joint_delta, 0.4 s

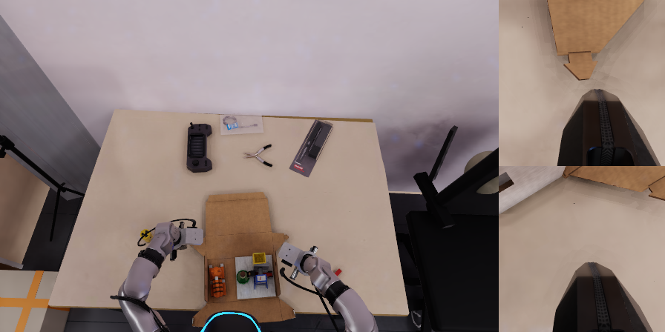R joints -92 -82 96 -12 59 34 24, 303 -178 52, 33 27 -91, 89 -42 20, 0. L joints -91 59 -94 28 -32 19 -64, 328 193 37, 0 -17 -99, -99 -13 2, 0. Camera 67 -23 1098, 48 1 -87, 5 -100 2

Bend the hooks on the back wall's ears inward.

R515554445588701578356500 L498502500500502500501500
